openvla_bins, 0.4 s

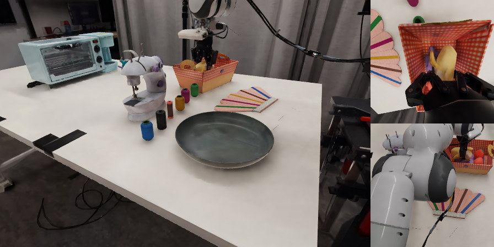R 85 -244 945, 3 87 50, -69 -34 64, 53. Camera 320, -3 -87 -49

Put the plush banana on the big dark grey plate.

139 96 73 114 112 114 36
